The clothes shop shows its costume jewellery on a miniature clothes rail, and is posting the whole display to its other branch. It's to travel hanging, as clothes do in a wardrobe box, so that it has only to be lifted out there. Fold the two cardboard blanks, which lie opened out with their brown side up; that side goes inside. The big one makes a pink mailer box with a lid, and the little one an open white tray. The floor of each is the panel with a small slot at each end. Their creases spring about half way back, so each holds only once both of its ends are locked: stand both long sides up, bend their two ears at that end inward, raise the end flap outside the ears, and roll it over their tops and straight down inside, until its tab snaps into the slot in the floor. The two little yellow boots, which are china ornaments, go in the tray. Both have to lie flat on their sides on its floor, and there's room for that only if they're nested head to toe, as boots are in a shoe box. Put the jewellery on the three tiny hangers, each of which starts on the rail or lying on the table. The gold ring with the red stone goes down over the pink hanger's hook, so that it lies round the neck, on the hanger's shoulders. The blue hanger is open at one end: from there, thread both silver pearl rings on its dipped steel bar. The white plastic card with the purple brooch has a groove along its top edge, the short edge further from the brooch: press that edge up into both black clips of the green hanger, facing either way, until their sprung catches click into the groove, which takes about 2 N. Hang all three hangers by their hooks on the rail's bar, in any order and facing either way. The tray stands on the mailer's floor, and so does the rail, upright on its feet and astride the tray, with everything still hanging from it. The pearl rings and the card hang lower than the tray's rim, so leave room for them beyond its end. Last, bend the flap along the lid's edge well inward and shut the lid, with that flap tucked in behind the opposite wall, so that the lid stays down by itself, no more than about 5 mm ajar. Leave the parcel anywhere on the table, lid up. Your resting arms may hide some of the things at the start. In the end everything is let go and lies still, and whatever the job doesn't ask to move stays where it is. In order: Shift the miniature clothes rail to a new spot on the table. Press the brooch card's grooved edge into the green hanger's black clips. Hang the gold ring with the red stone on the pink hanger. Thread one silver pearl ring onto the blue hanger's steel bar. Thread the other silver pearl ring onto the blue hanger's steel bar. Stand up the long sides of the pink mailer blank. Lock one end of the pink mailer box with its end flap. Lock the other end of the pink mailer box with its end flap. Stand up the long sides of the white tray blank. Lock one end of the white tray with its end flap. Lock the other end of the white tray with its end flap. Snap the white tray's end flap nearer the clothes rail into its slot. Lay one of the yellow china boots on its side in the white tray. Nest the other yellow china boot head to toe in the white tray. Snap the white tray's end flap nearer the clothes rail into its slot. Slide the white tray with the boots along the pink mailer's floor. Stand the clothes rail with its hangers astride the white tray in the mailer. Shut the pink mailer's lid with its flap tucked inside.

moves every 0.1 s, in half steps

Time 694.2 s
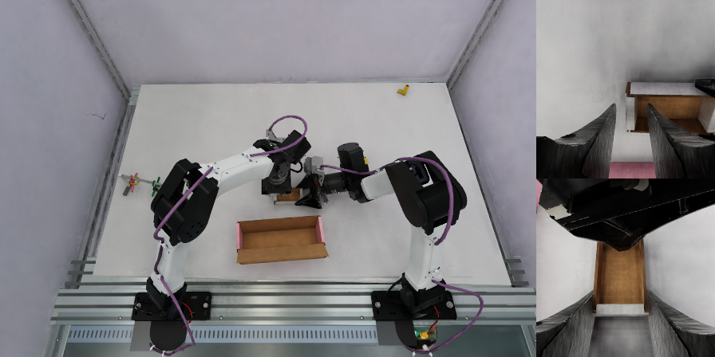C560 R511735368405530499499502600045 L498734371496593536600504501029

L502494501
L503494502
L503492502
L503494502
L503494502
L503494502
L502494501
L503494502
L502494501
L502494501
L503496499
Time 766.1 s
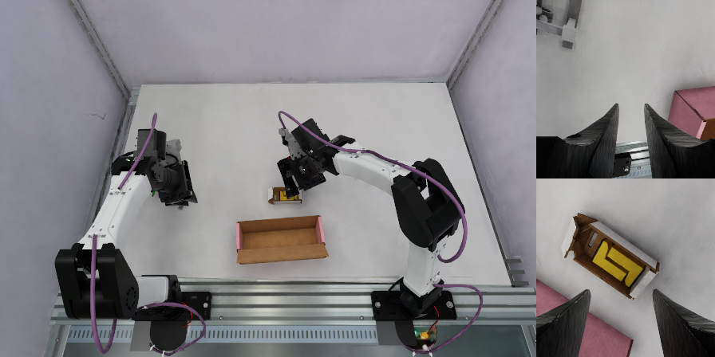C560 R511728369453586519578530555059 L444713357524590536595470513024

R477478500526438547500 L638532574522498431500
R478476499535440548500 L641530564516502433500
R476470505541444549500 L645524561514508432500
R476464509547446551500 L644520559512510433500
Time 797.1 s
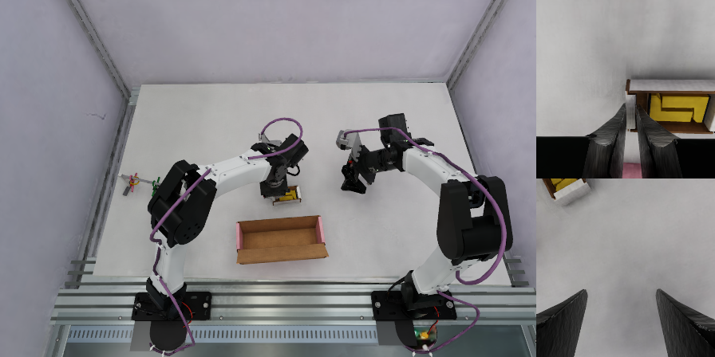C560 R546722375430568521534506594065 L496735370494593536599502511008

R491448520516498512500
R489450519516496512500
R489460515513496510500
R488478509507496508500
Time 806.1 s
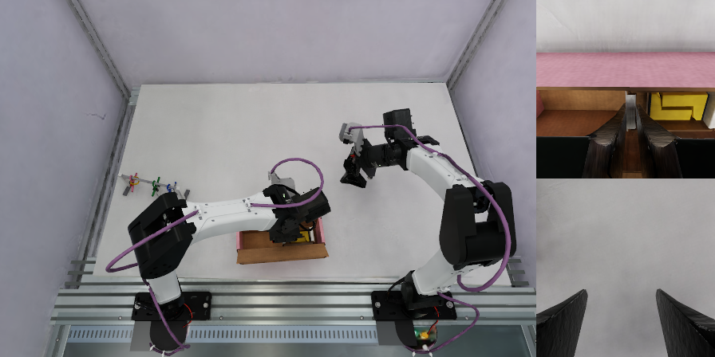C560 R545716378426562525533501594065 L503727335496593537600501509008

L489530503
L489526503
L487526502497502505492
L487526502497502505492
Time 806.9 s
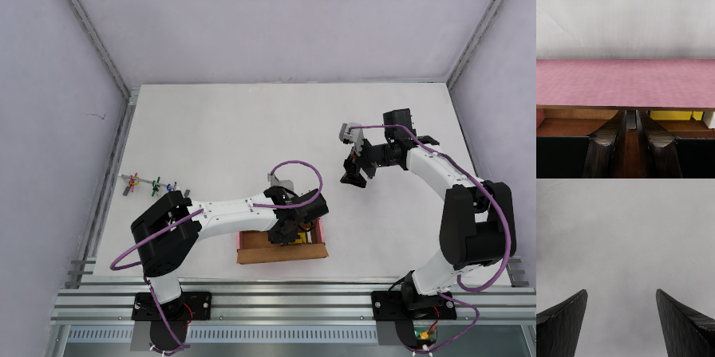C560 R545716378426562525533501594065 L502731335494593536600503508008

hold
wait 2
L499504497
L499508497
L499512497
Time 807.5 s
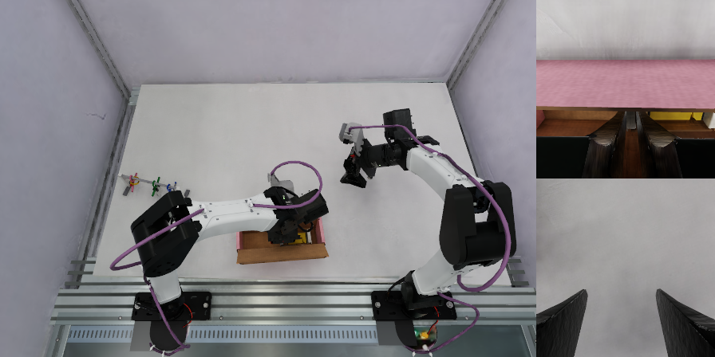C560 R545716378426562525533501594065 L502731335494593537600503508008

L499516497
L501514498
L503512499
L504510500
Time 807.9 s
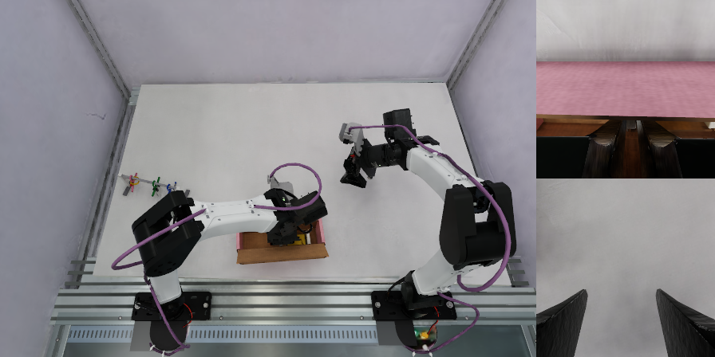C560 R545716378426562525533501594065 L501733335494593536600503508008

L504510500
L503508499
L501506498
L501504498
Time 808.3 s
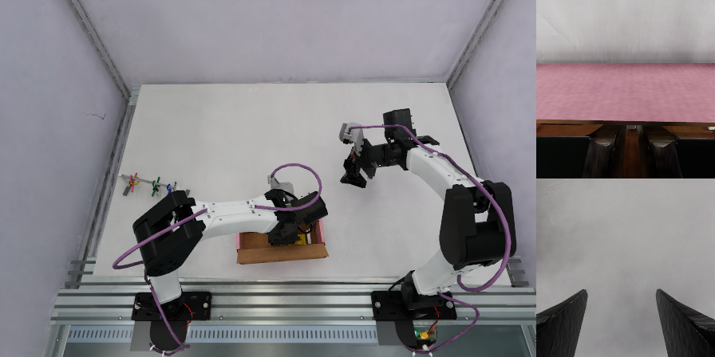C560 R545716378426562525533501594065 L502734335494593537600503508008

L501504498
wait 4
L498502499498500499514
hold
hold
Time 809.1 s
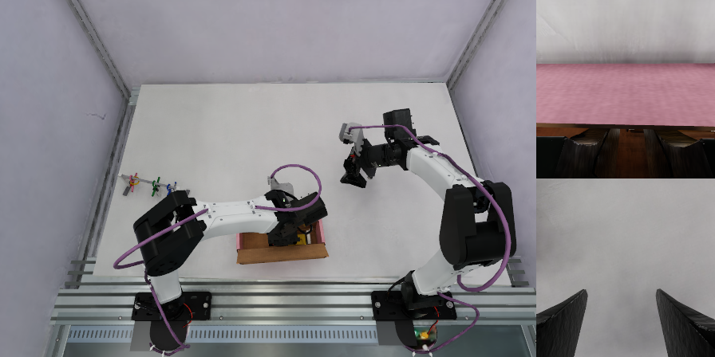C560 R545716378426562525533501594065 L502735335495593536600503508020

L500498500500500500489
L502496501500500500488
L501496503500500500491
L502496501
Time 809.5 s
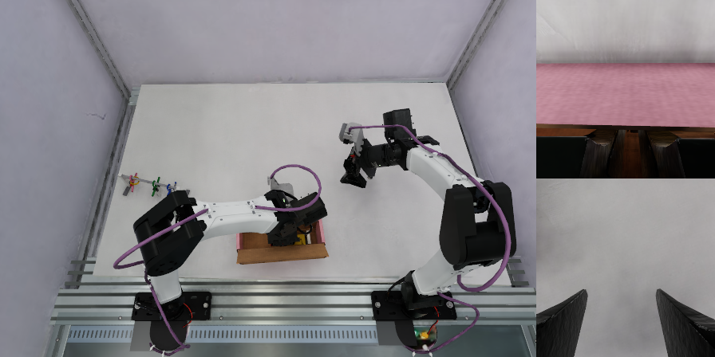C560 R545716378426562525533501594065 L502735335495593536600503508010

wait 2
L502496501500500500507
L502496501502500501507
L502496501502500501506
hold
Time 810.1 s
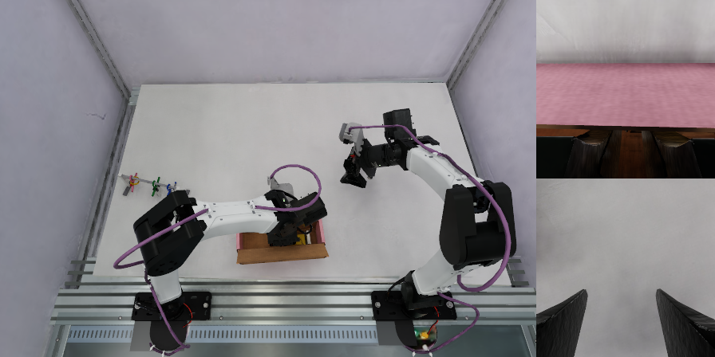C560 R545716378426562525533501594065 L502735335495593536600503508016

L501496503
L502496501
L502496501
hold
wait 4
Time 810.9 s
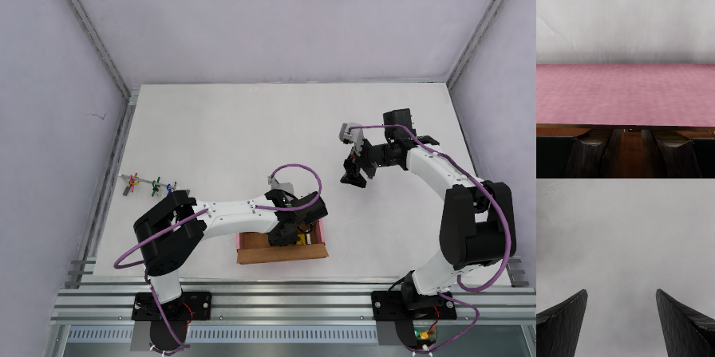C560 R545716378426562525533501594065 L502734335495593536600503508016

L499498502
L499496502
L497496501
L498492499
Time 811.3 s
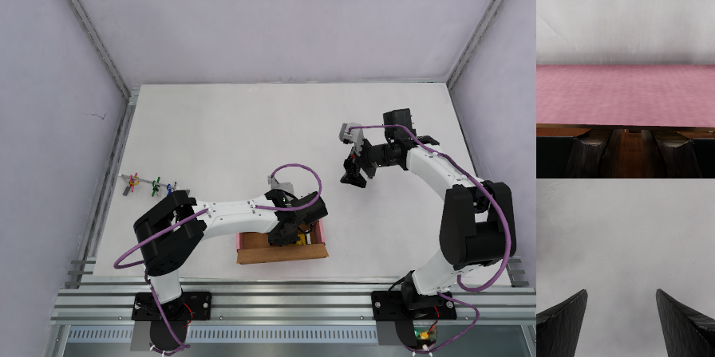C560 R545716378426562525533501594065 L502734335494593536600503508016

L500488500
L500484500
L502482501
L500480500
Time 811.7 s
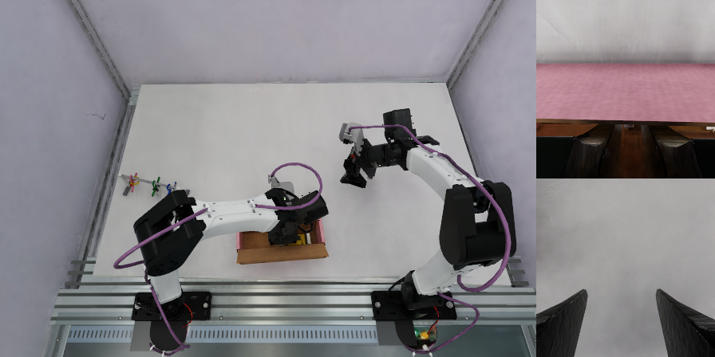C560 R545716378426562525533501594065 L502733336494593536600503508016

L498480499
L498478499
L498476499
L500468500
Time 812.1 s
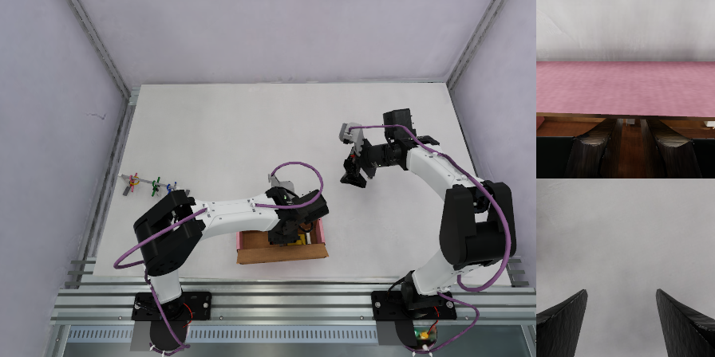C560 R545716378426562525533501594065 L502732335493593536600505508016

L502460501
L503452499
L501448498
L498448499
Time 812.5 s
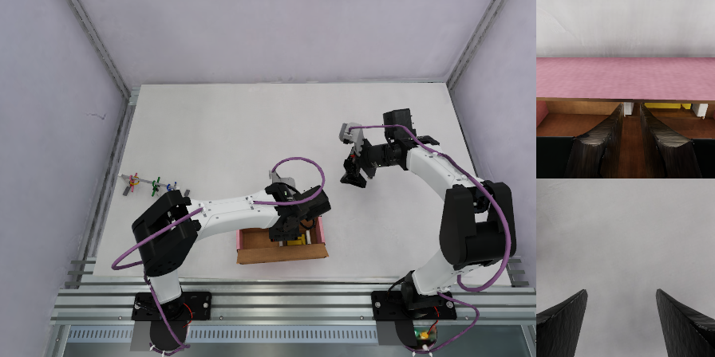C560 R545716378426562525533501594065 L502728336494593536600504508016

L497450498
L495452497
L495452497
L495444497
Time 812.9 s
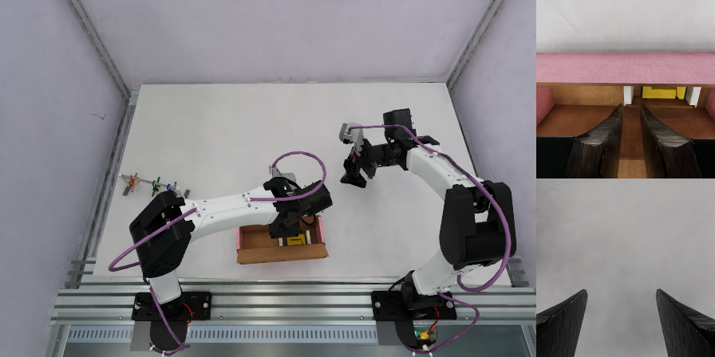C560 R545716378426562525533501594065 L503722336493593536600504508016

L495436497
L493430496
L491430495
L488430493
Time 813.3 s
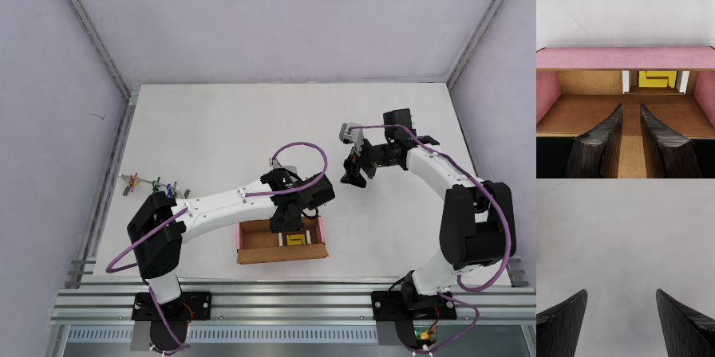C560 R545716378426562525533501594065 L504714337494593536600503508016

L488432493
L488450493
L487466495
L485482494
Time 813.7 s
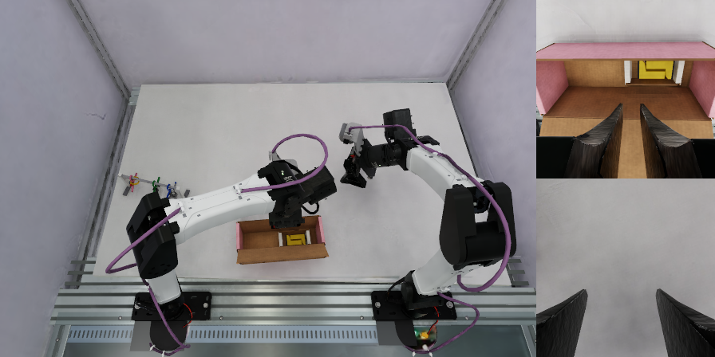C560 R545716378426562525533501594065 L503708336494593536600504508016

L490486494
L495486497
L497486498
L497486498
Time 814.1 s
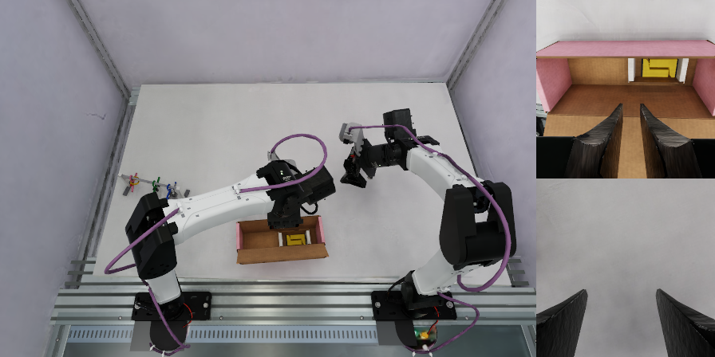C560 R545716378426562525533501594065 L502707336494593536600504508016

L499490497
L499496497
hold
L500506500
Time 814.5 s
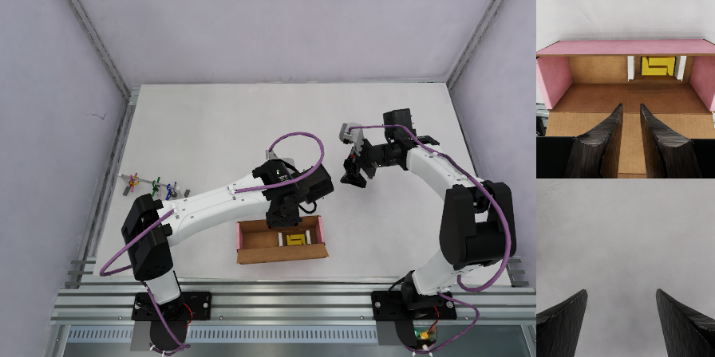C560 R545716378426562525533501594065 L502706336495593537600502508016

L500506500
L500504500
L501504498
L501504498
L501504498
L500504500
L500504500
L479490516500490500500
L459474531500482500500
L461474528500484500500
L444474541503476499500
L438476547506472497500
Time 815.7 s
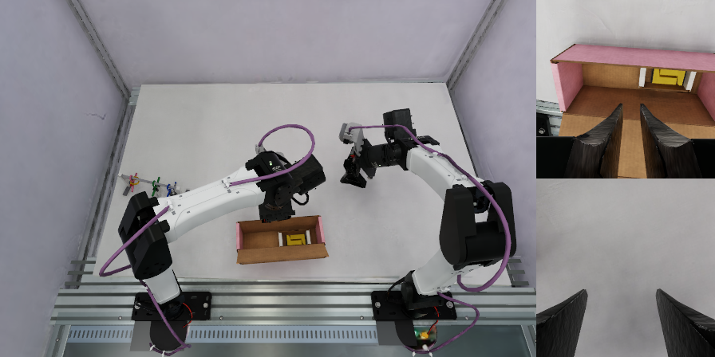C560 R545716378426562525533501594065 L496705340490593535599504517016

L427480554506468497500
L415488559507466500500
L409498553505466503500
L410502547505468503500
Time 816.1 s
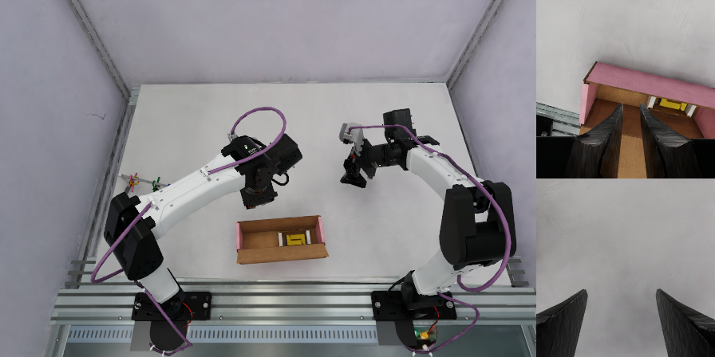C560 R545716378426562525533501594065 L487702348487592536595501532016

L408502546505466503505
L407500545505466503505
L409498544507466504500
L410500543507468504500
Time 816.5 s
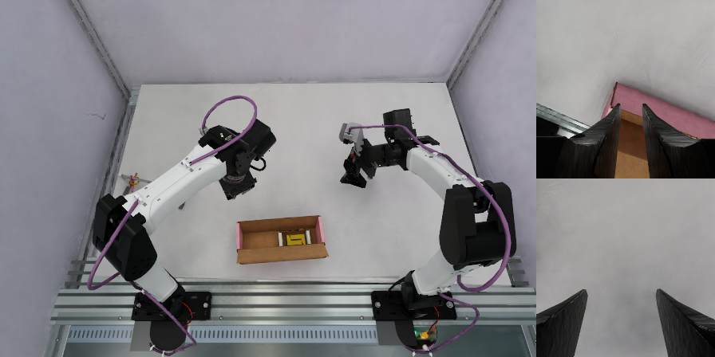C560 R545716378426562525533501594065 L472702356478592533587502550020

L409500542507468504500
L408502539507468504500
L407500541507468504500
L408500539507468504500
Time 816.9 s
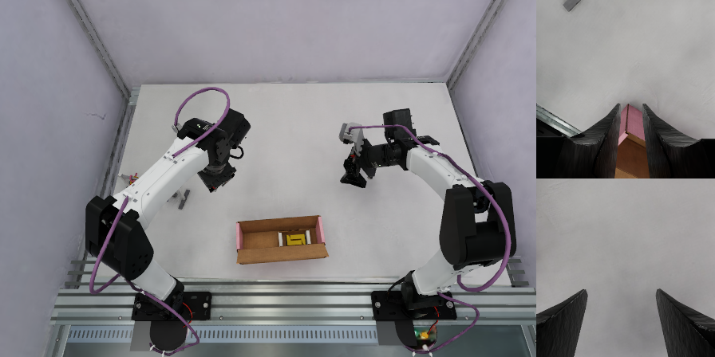C560 R545716378426562525533501594065 L458702361471591530576503565020

L409500537507470504500
L407500536509470505500
L405498532509470505500
L406498531509472505500
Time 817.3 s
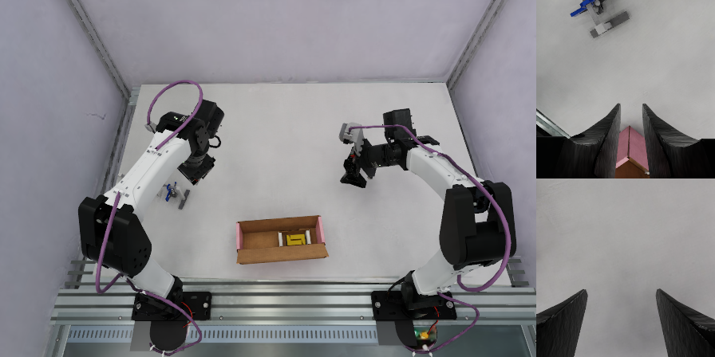C560 R545716378426562525533501594065 L444702366465590525563503578020

L405498528506472506500
L403498527506472506500
L406498526506472506500
L403498527508472507500
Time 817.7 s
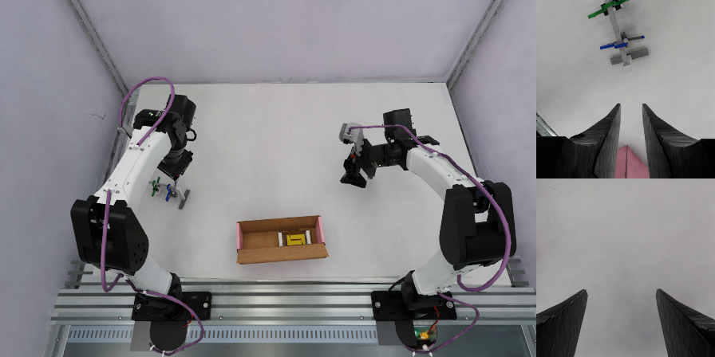C560 R545716378426562525533501594065 L430702368460589520548502588020

L402498529507472508500
L407496532507474508500
L410498531505474507500
L417500530505476507500
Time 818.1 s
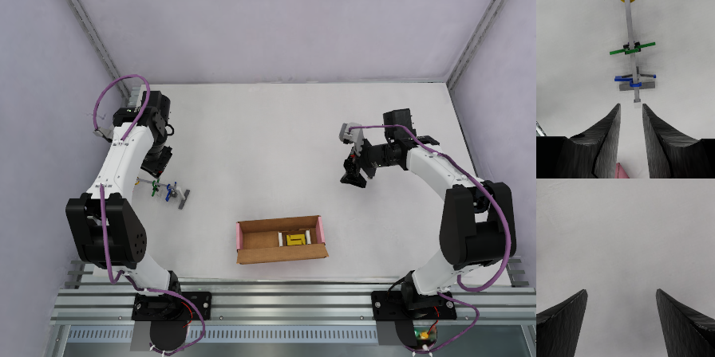C560 R545716378426562525533501594065 L417702370455588513533503594020

L425502526505478507500
L438502524505482507500
L456510520506490506500
L472514521506494506500
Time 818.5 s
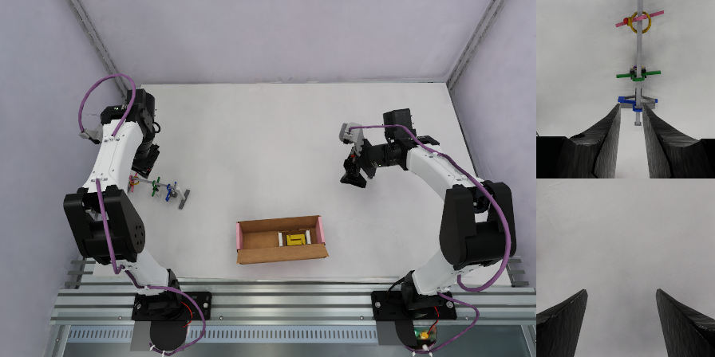C560 R545716378426562525533501594065 L409703372453588509525503597020

L480520518506498506500
L483526513
L484532507
L485532505
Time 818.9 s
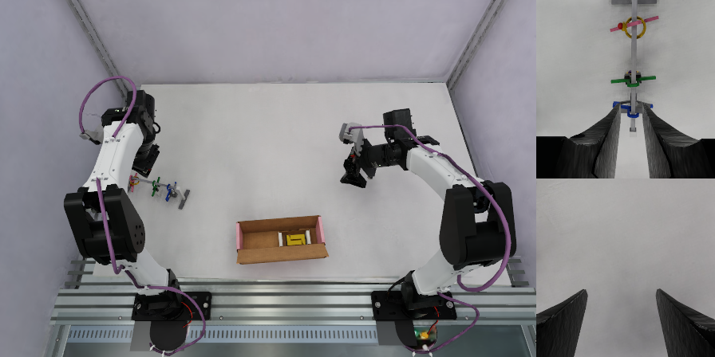C560 R545716378426562525533501594065 L409705373452587511524501597020

L484530507
L484528507
L484522507
L484518504
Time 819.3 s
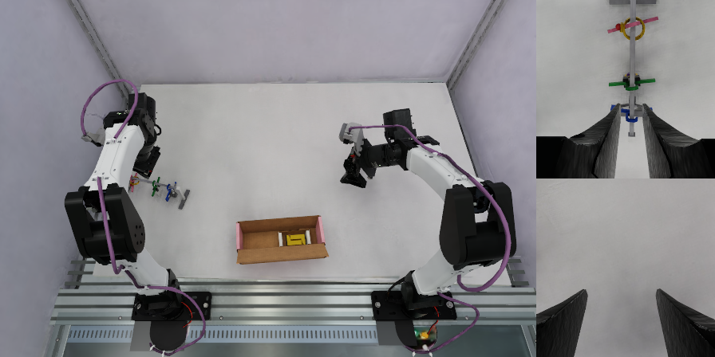C560 R545716378426562525533501594065 L409707373452587512524500597020

L485516503
L486516501
L486516501
L486514501
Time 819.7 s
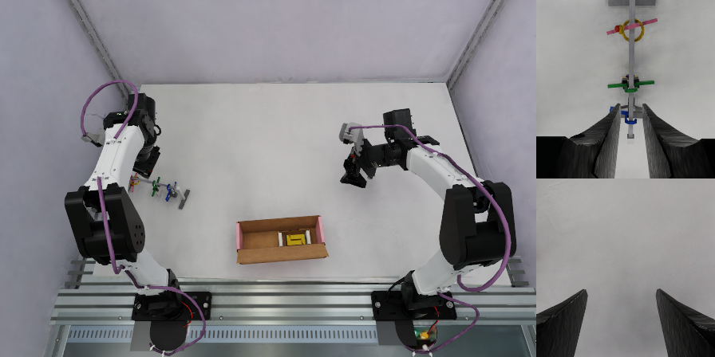C560 R545716378426562525533501594065 L408708374452587512524500597020

L488512500
L493508500
L497504501
hold
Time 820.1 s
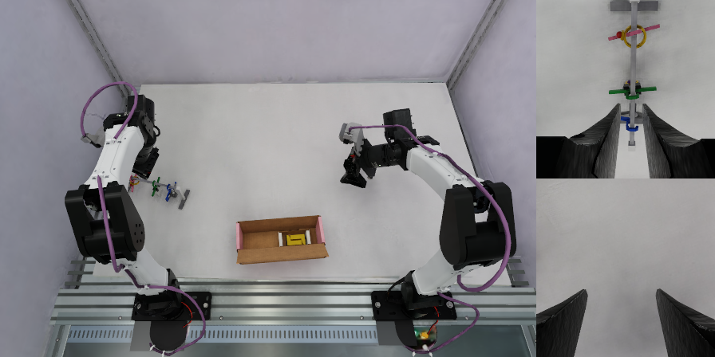C560 R545716378426562525533501594065 L407709374451586511524501597020

hold
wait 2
L497512501
L492522502
L487532506501502498500
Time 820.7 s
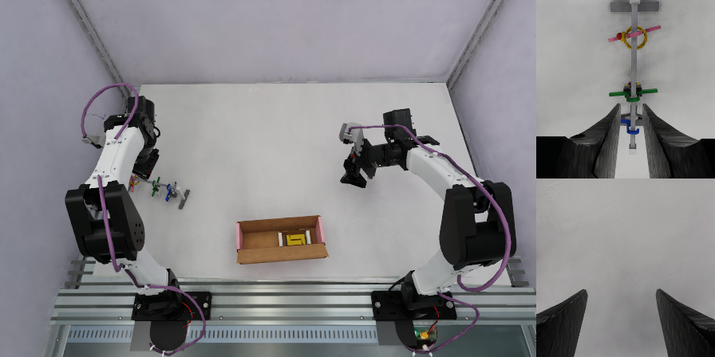C560 R545716378426562525533501594065 L407710374450586511524502597020

L485536510
L486534513
L491530516504504498500
L495522516504504498500
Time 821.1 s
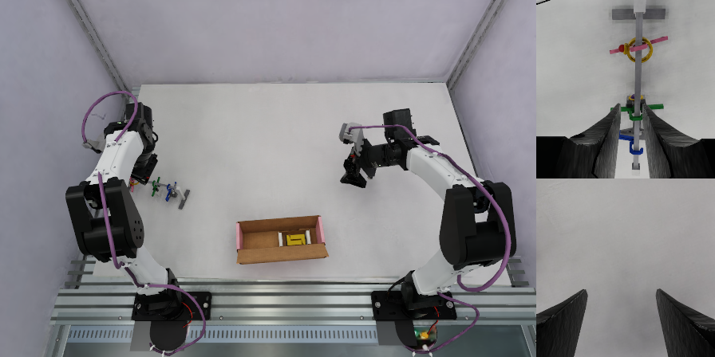C560 R545716378426562525533501594065 L404716373450586510524503597020

L498518515504504498500
L500516512
L499516509
L500518507
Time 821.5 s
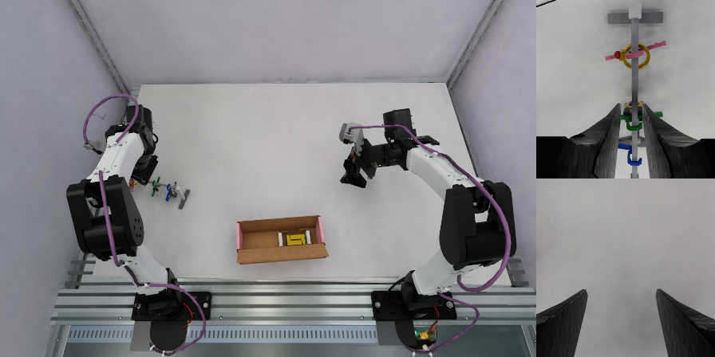C560 R545716378426562525533501594065 L403719374450586511525503597020

L500518507
L502520508
L502514508
L503508506
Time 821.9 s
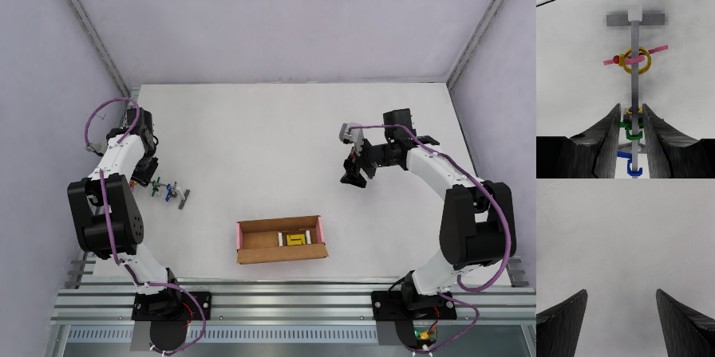C560 R545716378426562525533501594065 L402721375450586511526503597020

L505502507
L506500506
L507500504
L507500504
L505500503
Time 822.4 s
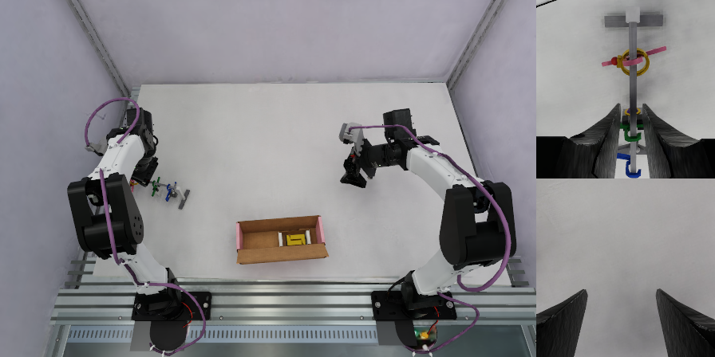C560 R545716378426562525533501594065 L402722375450586511526503597020

L505500503
L503500502
hold
hold
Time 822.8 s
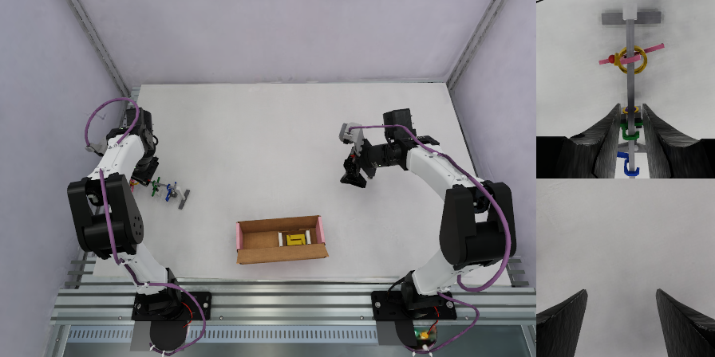C560 R545716378426562525533501594065 L402722375451586512526502597020

hold
hold
L500498500500500500480
L500498500500500500480
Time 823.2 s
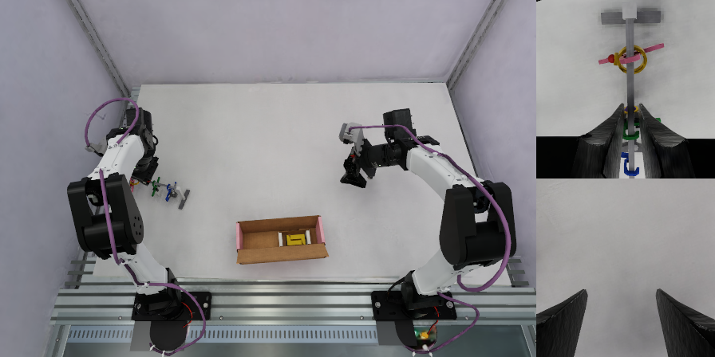C560 R545716378426562525533501594065 L403722375451587512526501597009

L500498500500500500487
L500498500500500500495
L500498500500500500495
L500498500500500500495
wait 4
L500492500
L500488500
L500482500
L500476500
L500464500
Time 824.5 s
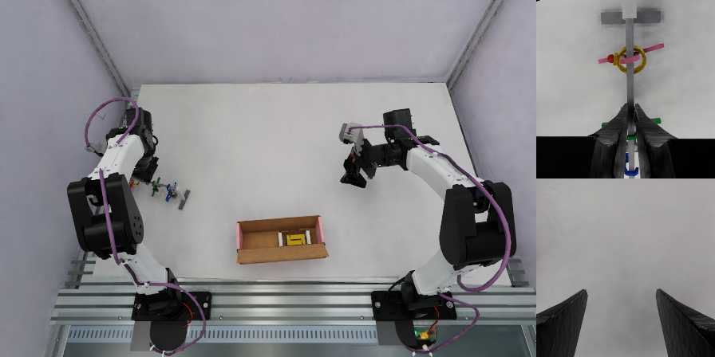C560 R545716378426562525533501594065 L403722375452587511526502597006

L499452502
L497444505
L497440505
L499438502
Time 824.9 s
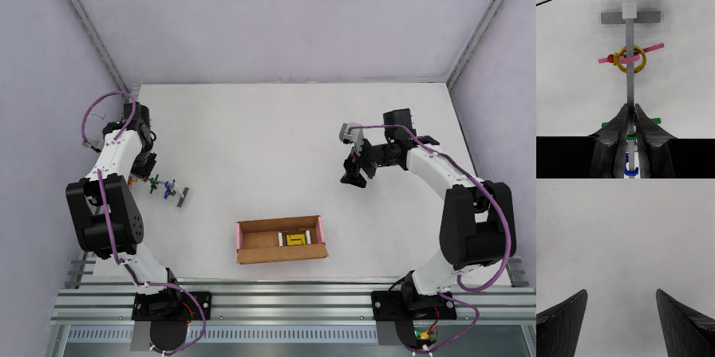C560 R545716378426562525533501594065 L403717375452587510526503597006

L498436499
L498434499
L498434499
L500446500505500503495
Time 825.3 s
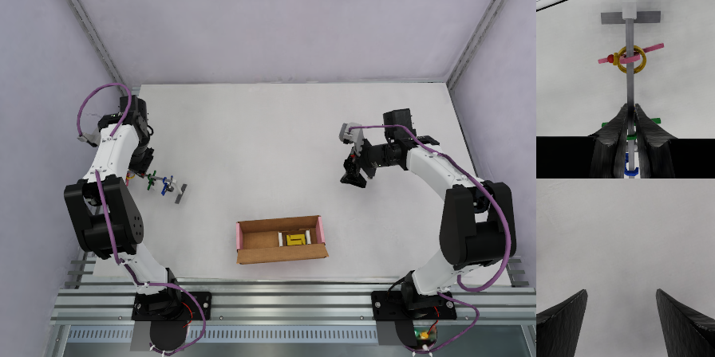C560 R545716378426562525533501594065 L403712375452587510526504596006

L500456500505500503495
L499466497505500503495
L500468500506500501495
L498468503508500502495
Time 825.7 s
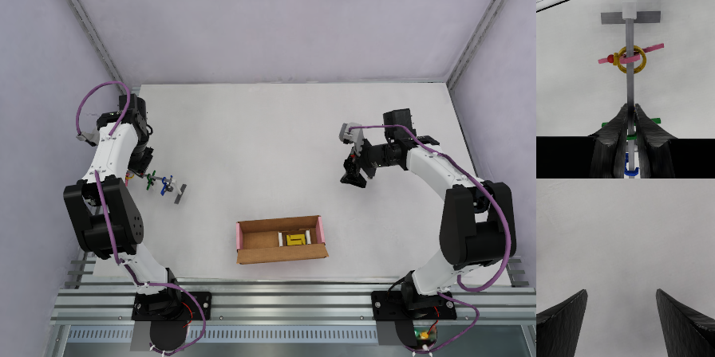C560 R545716378426562525533501594065 L403711374452587509526505596006

L499468506508500502495
L499470506508500502495
L500478504505500503495
L499492502
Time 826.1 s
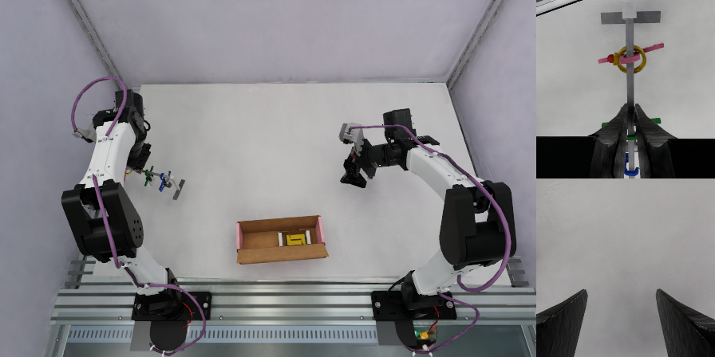C560 R545716378426562525533501594065 L403706375452587512526501597006

hold
L500506500
L500506500
L499504502
L499504502
L497504501
L497504501
L497504501
L499504502
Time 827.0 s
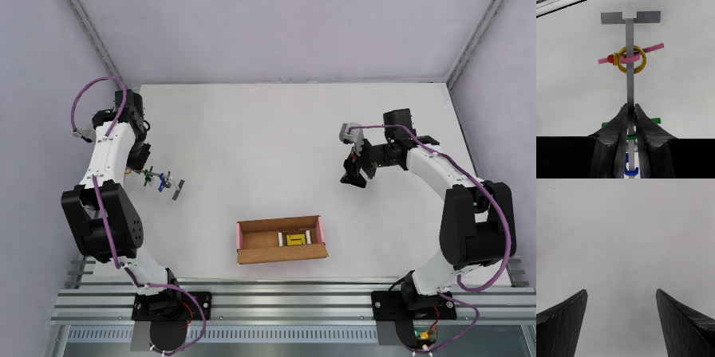C560 R545716378426562525533501594065 L402706375451586512526501597006

L499504502
L500504500
L499504502
L500504500
L502486501
